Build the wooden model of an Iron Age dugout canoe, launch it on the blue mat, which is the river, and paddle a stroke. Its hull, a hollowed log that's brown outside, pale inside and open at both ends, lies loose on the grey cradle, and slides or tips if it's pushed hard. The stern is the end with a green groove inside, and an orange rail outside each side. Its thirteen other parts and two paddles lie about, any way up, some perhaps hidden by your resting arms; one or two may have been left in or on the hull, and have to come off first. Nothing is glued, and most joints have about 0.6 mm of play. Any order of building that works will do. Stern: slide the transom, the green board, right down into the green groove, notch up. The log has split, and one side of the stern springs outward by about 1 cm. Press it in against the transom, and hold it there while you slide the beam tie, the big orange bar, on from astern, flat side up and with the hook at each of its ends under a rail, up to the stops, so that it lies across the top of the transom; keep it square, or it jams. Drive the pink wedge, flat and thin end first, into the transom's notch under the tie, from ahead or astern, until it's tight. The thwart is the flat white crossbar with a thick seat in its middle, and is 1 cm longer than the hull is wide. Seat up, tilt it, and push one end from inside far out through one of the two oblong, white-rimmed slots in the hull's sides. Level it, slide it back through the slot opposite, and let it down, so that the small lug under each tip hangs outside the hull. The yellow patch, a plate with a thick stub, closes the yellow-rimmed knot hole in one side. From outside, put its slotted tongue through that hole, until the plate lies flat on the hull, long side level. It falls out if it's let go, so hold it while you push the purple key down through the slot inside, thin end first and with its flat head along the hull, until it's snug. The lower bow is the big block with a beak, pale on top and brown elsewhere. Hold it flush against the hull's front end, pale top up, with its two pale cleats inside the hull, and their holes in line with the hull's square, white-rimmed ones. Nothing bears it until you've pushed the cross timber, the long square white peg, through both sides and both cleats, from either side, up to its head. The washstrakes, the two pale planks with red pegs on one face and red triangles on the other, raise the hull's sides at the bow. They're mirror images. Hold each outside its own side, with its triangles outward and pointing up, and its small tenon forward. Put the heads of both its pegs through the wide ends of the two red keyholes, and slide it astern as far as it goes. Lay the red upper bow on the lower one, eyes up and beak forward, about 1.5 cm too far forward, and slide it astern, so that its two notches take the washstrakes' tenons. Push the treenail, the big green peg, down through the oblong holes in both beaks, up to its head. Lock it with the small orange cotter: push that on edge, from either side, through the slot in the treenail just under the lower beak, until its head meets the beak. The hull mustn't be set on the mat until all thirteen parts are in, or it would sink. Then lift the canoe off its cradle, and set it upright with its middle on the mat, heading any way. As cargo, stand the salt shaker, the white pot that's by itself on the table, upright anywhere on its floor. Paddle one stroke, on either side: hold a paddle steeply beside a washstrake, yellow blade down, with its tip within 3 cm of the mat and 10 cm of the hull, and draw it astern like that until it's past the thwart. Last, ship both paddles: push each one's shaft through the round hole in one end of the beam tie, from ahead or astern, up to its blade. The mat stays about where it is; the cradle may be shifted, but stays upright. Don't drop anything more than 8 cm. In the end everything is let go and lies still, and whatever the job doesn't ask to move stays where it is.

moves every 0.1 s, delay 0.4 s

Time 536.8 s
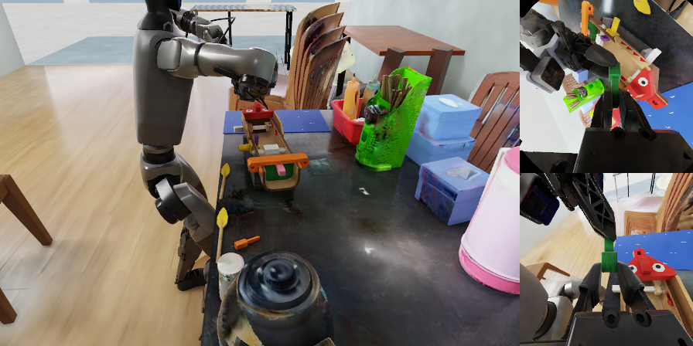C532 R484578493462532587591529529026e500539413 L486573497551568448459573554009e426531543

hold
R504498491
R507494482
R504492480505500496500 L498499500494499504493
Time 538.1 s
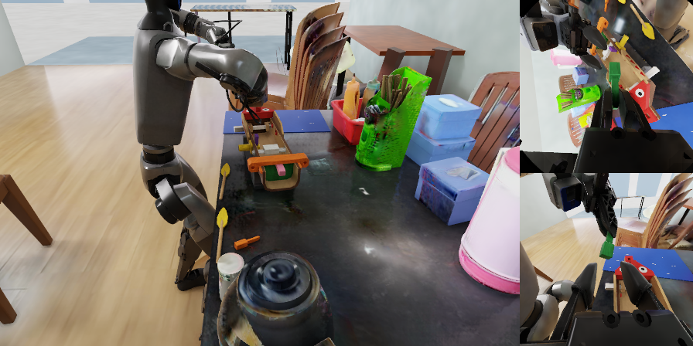C532 R485572484471518594596507529034e493538403 L484571497543561433445576534009e426532543

R492494498516500487500 L493496497480498514493
R493495498516500487500 L494495497480498514493
R493495499516500487500 L494495498480498514493
R493495499516499487500 L494495498480497514493
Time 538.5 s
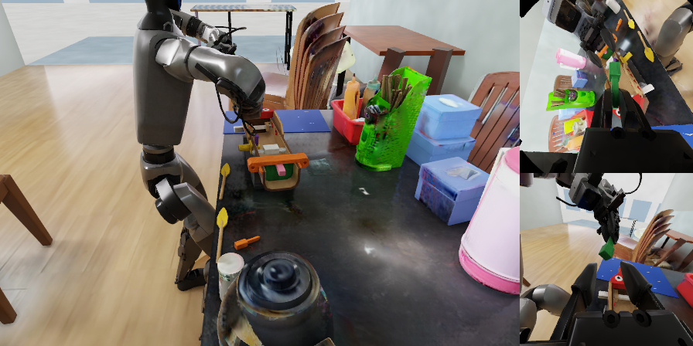C532 R483570483474505596595486527034e492542403 L482570497537551422432572515009e427533544

R494495499516499487500 L493495498480497513493
R495495499516500487500 L494495498480497513493
R496497499510500491500 L496496499486499509493
R497500499504499496500 L498497499493500505493
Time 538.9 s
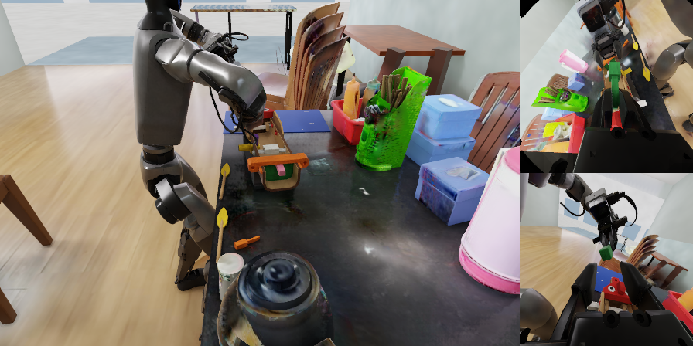C532 R482568483475490596592467521034e493547404 L480569496532538413421561497009e428535544

R498501499e497504497 L498499499
R499502499e497504497 L498500499
L498500499
hold
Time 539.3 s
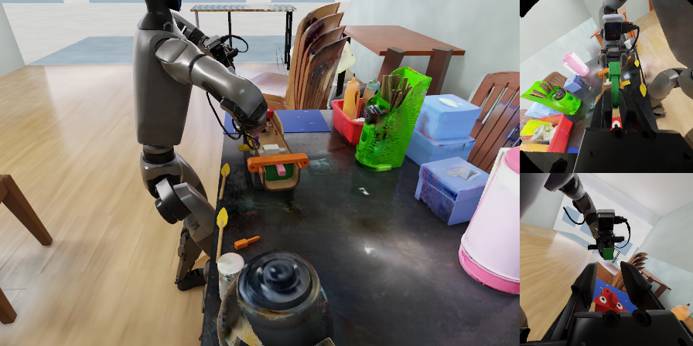C532 R480566483472478593586452514034e493552405 L479568496531525408414549484009e428537544

hold
R499502500
R499502500
R499502500
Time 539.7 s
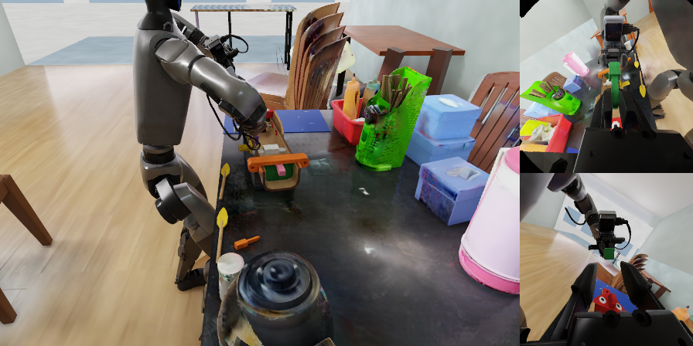C532 R480566483471477593586451515034e492553405 L478568496531525408414548484009e429537544

hold
hold
hold
hold
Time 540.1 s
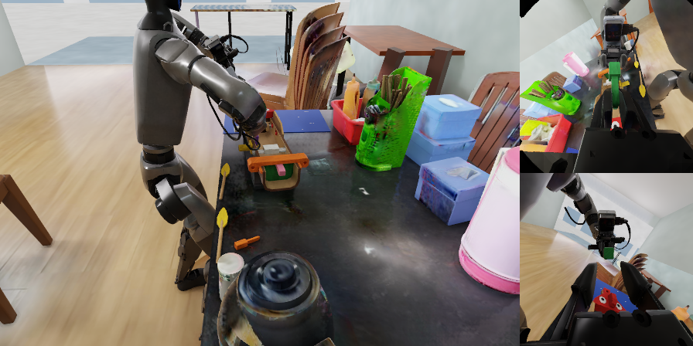C532 R480566483471477593586451515034e492553405 L478568496531525408414548484009e429537544

R498499506499500500500
R497497512
R497497511499500499500
R498498510498500499500
R498498509
R498498509498500500500
R497498508
